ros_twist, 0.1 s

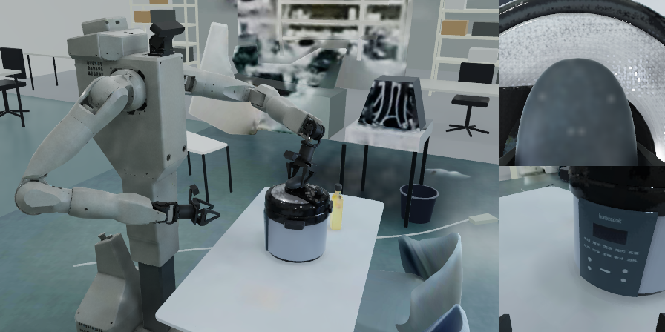R 337 -74 177, 70 69 -14, 70 -71 -1, 83. L 624 65 290, -17 -40 -90, -92 39 0, 57. Base. Camera 1118 -1590 984, -36 87 -34, 92 38 0

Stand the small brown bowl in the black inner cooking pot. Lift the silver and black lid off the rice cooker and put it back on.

right_twist: {linear: {x: 0.000, y: 0.000, z: 0.000}, angular: {x: 0.00, y: 0.00, z: 0.00}}
right_gripper: {position: 0.085}
left_twist: {linear: {x: 0.019, y: -0.004, z: 0.012}, angular: {x: -0.04, y: -0.06, z: 0.02}}
left_gripper: {position: 0.047}
cmd_vel: {linear: {x: 0.000, y: 0.000}, angular: {z: 0.00}}
